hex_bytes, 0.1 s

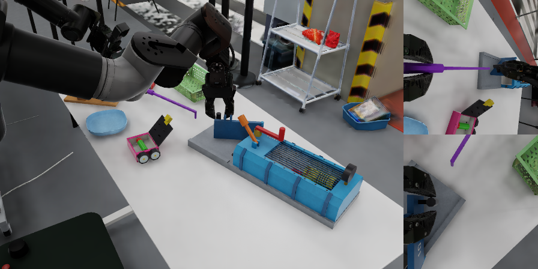R 57 638 966, 6 95 29, 100 -3 -9, 25. L -194 641 1142, 65 58 -49, -60 0 -80, 17. Camera 722, 0 59 81, 100 0 0

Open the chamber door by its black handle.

7FD8087FE800800800B81800800800800800800FFF
